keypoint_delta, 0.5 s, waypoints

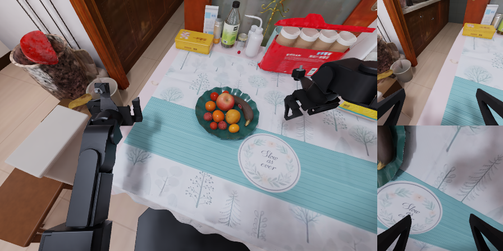R 354 445 300, 3 100 -1, 97 -2 23, 80. L -213 428 341, -1 34 94, 100 0 1, 99. Base. Camera 568, 0 87 50, 100 0 0

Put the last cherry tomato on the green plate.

R494494495492499498500502504 L500500500496500500505500500
